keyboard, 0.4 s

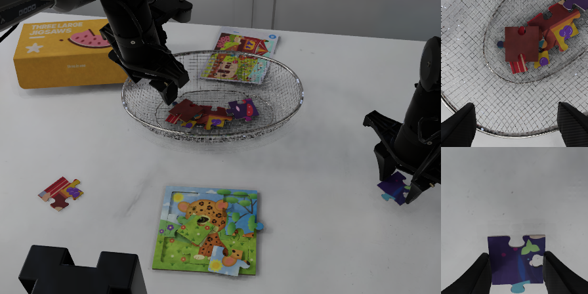R 262 559 437, 1 100 3, 58 2 -82, 43. L -104 501 589, 11 98 18, 75 4 -66, 68. Camera 616, 0 74 67, 100 0 0

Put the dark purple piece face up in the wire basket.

R> a34 r24 w23 i2 q5 x5 L> a34 s30 k3 j2
